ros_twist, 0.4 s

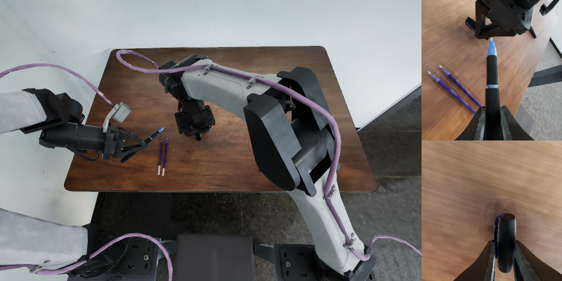R 336 69 27, -2 2 -100, 33 -94 -3, 15. L 261 204 102, 15 -80 -57, -61 -53 59, 12. Camera 53 1 555, 44 4 -90, 4 -100 -3

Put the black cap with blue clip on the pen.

right_twist: {linear: {x: 0.029, y: -0.039, z: 0.058}, angular: {x: 0.27, y: -0.07, z: -0.64}}
right_gripper: {position: 0.000}
left_twist: {linear: {x: 0.031, y: -0.085, z: 0.020}, angular: {x: -0.10, y: 0.10, z: -0.02}}
left_gripper: {position: 0.000}
